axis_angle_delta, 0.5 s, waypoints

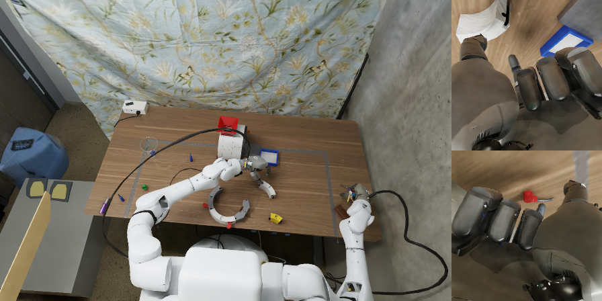R 486 -579 64, 22 23 -95, -52 85 8, 40, tips -39 -148 235, -36 -200 236, -9 -152 134, 12 -153 130, 32 -157 124. L 527 -165 96, -12 -23 -97, 86 -51 1, 40, tips -57 144 228, -56 195 230, -23 155 127, -2 156 126, 18 164 119. Camera -106 5 1329, 54 2 -84, 6 -100 1

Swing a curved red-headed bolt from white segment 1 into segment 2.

right position: 2.0 -6.4 0.2; rotation: 0.17 0.05 -0.98 14.4; gripper: 3.5; thumb: 0.1 -0.2 0.0; index: 0.1 0.3 0.0; middle: 0.0 0.0 0.0
left position: -0.1 0.0 0.0; rotation: 0.20 0.70 -0.68 0.1; gripper: 4.4; thumb: 0.0 0.1 0.0; index: 0.0 0.0 0.0; middle: 0.0 0.0 0.0
